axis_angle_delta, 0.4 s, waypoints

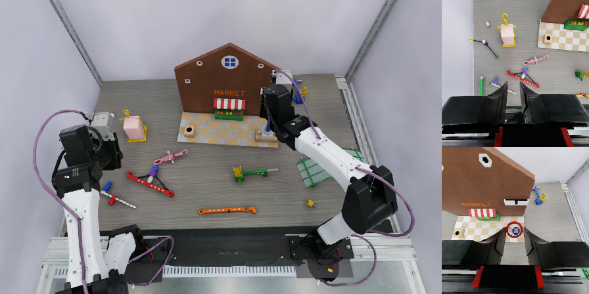R 428 -161 226, 91 -8 -42, -9 -100 -1, 40. L 240 338 236, 76 -1 -65, 0 -100 1, 25. Camera -162 7 966, 50 1 -87, -1 -100 -2

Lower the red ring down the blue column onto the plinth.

right position: -0.2 -0.1 -0.6; rotation: -0.71 -0.69 0.11 1.1; gripper: 0.0
left position: 0.0 0.0 0.1; rotation: 0.31 0.37 -0.87 0.7; gripper: 2.6
